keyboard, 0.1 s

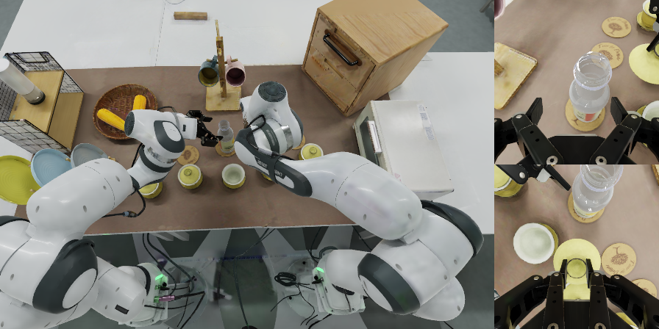R 6 865 435, -16 98 7, 43 1 90, 28. L -116 876 508, 61 71 36, 48 4 -88, 87. Camera 1025, 0 92 38, 100 0 0

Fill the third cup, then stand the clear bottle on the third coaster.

R> a13 f8 s16 x28 L> a13 r10 s4 k1 e2 j1
